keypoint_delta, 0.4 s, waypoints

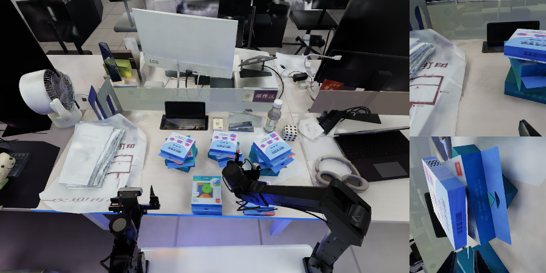R 93 748 465, -10 48 87, -9 87 -49, 14. L -255 716 340, -6 15 99, 100 7 5, 88. Camera 858, -1 77 63, 100 2 0

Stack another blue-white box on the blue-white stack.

R492524559499493503498501499 L500500500
